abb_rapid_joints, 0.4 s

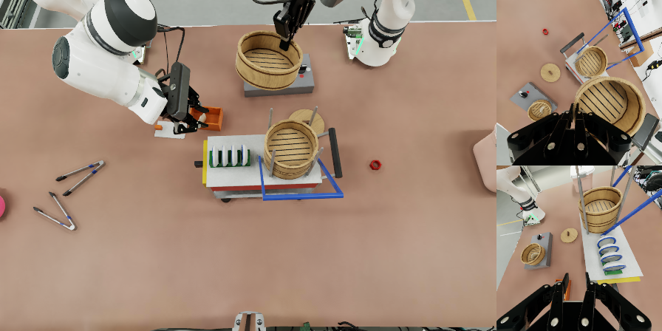R joints 38 3 -5 -123 47 131 -82, 440 -111 272, -12 57 -81, 98 -3 -17, 41. L joints -25 -16 -25 -117 -3 117 -100, 351 102 446, 21 -17 -96, 75 -60 27, 8. Camera 829 27 933, -35 -2 -94, 0 100 -2
T_ROB_R: MoveAbsJ [37.7,3.0,-5.3,-123.0,46.7,130.5,-81.6], vmax, fine, tool0;
T_ROB_R: g_MoveTo 40.7;
T_ROB_L: MoveAbsJ [-25.4,-15.9,-24.6,-116.6,-2.8,117.1,-100.3], vmax, fine, tool0;
T_ROB_L: g_MoveTo 7.5;

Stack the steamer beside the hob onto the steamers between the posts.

T_ROB_R: MoveAbsJ [42.9,0.3,-0.7,-126.5,33.3,134.5,-61.8], vmax, fine, tool0;
T_ROB_R: g_MoveTo 41.0;
T_ROB_L: MoveAbsJ [-19.6,-10.1,-27.1,-111.0,6.9,117.0,-121.6], vmax, fine, tool0;
T_ROB_L: g_MoveTo 0.0;
